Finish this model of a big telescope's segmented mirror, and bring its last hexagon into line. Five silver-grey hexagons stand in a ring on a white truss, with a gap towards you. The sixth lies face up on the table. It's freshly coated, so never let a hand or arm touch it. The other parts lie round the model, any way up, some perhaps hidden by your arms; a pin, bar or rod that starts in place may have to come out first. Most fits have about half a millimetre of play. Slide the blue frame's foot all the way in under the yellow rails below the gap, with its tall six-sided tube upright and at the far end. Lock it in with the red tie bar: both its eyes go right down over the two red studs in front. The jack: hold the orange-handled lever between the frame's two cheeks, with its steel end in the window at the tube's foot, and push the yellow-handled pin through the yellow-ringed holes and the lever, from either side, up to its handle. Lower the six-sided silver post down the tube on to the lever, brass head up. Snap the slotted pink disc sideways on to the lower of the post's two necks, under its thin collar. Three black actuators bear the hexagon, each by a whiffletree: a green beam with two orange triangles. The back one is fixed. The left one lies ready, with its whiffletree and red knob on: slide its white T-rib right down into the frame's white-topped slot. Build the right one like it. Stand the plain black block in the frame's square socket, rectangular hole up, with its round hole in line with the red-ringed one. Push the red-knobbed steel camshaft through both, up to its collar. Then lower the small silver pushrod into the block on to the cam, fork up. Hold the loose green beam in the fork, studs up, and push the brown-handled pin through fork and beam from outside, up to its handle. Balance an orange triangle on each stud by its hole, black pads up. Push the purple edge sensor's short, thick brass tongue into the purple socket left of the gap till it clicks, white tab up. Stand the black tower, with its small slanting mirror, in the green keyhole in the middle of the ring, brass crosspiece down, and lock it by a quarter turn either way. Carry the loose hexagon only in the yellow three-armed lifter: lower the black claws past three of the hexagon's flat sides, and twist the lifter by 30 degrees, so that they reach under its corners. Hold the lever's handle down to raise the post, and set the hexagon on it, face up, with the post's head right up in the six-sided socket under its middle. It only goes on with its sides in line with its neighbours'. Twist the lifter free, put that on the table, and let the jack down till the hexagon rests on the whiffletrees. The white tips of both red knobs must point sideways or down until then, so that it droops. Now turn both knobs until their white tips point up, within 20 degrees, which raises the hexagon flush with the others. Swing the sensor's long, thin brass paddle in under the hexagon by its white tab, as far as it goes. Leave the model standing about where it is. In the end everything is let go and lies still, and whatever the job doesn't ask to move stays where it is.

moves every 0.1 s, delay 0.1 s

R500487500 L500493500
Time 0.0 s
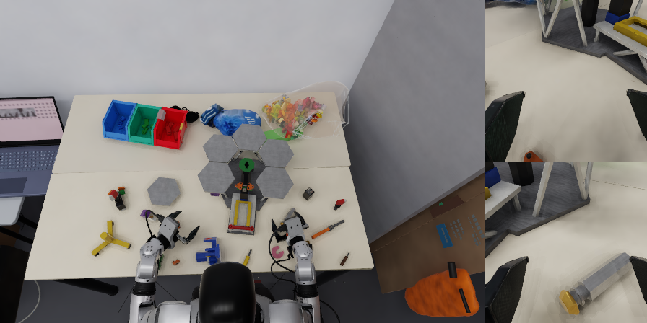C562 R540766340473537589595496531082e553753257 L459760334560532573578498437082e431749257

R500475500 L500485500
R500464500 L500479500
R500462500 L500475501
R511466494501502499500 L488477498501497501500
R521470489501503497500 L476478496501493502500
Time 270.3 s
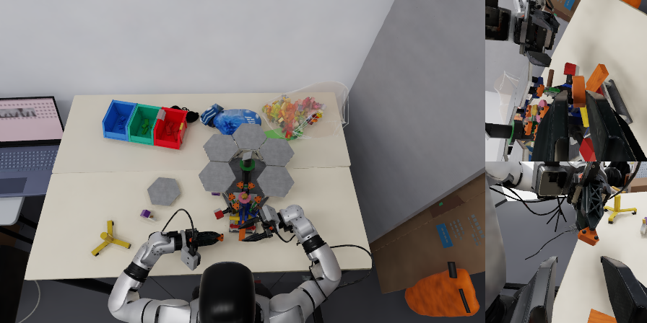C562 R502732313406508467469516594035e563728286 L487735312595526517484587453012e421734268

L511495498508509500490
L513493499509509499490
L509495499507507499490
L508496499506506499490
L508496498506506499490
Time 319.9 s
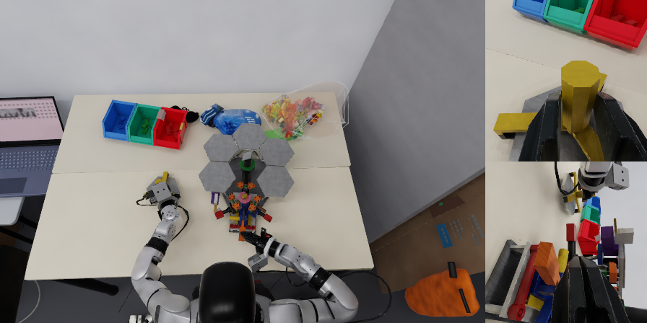C562 R502747318416526547486405528000e572729266 L428760368459531586590500543022e433736286

L500499498500504500490
L500503497
L500504498
L499504498
L499507498
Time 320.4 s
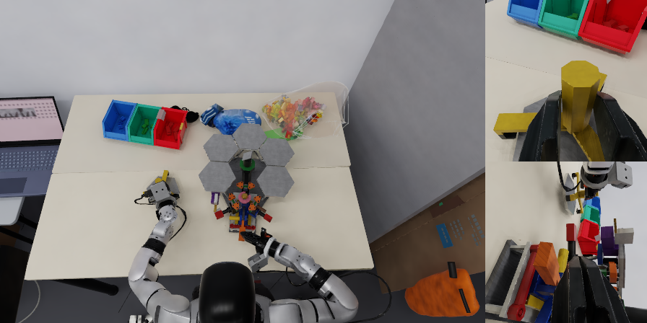C562 R502747318416526547486405528000e572729266 L428758368463529588592500539022e431735285

L499508498
L499508498
L500509498
L500509499
L500509499
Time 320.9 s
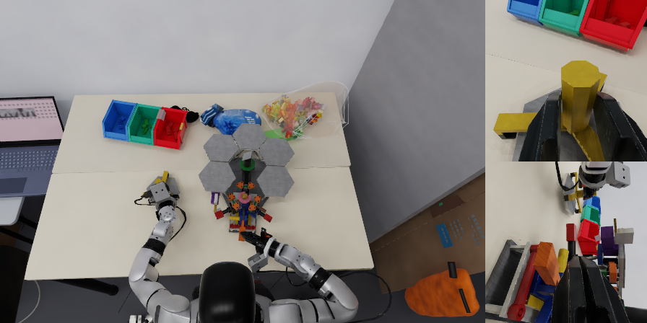C562 R502747318416526547486405528000e572729266 L428759368463530588592499540022e432736285

L501509499
L501509499
L501508498
L500506498
L501504498
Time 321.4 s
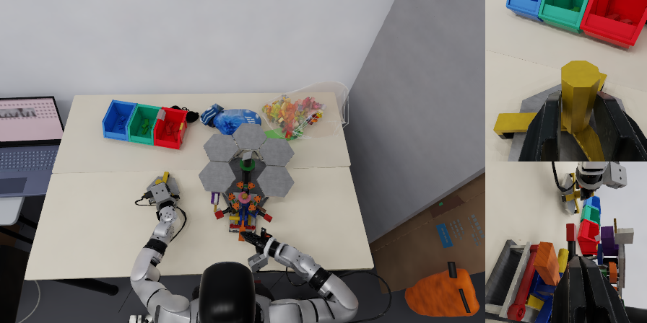C562 R502747318416526547486405528000e572729266 L427761368462530588592498540022e432737285

L501504499
L501504499
L501504499
L501503499
L500503499
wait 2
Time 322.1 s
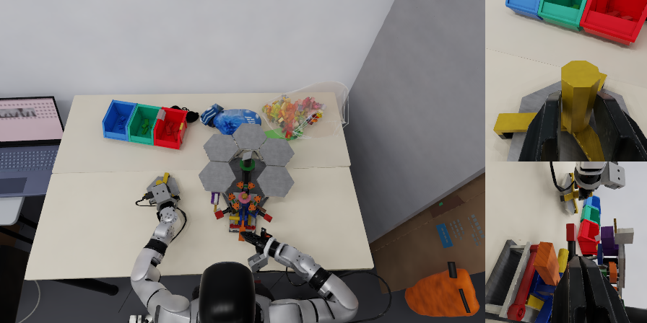C562 R502747318416526547486405528000e572729266 L428762367462531587592500540022e432737285

hold
hold
R501503500 L501500500500503500490
R501506500 L501500500500507500490
R501509500 L501500500500509501490
R500510499 L499499500500510501490
